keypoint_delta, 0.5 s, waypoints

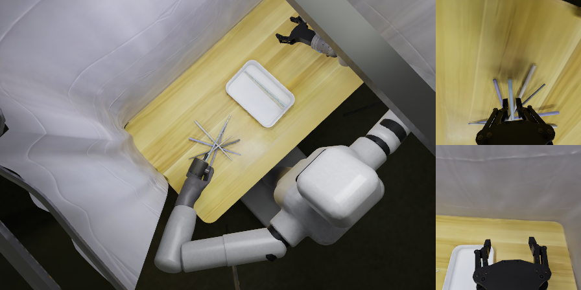R 249 1125 470, -61 58 54, 65 -2 76, 72. L -58 1403 -28, 3 100 4, -88 1 47, 15. Camera 1457, 0 100 4, 100 0 0

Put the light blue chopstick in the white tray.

R500500500500500500500500500 L499530496497499502505500498
